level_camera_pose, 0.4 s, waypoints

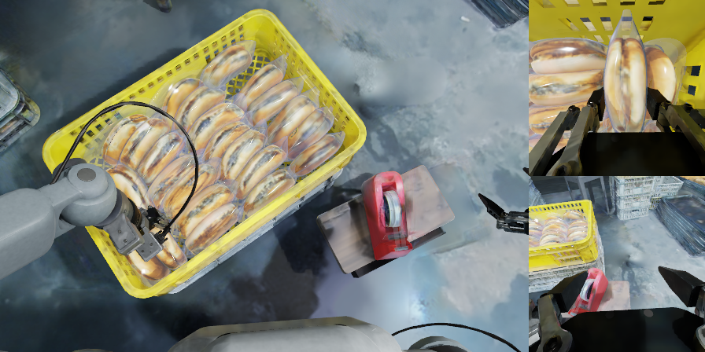R 443 801 192, -38 58 72, 88 -2 47, 101. L -230 971 105, 18 98 -12, -78 7 -62, 48. Camera 1334, 0 97 24, 100 0 0
R611700298462558572588498547101 L442743276518598488422507438048

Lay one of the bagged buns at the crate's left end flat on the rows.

L453724286535594498423527442046
